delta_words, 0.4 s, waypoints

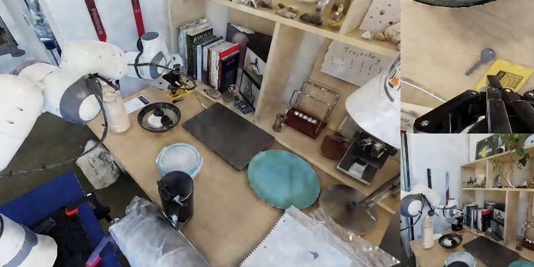R -138 679 945, 16 95 26, -87 1 50, 0. Camera 744, 0 72 69, 100 0 0

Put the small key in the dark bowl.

R left 5 up 8 near 5 tipnear 1 tipleft 1 close 1
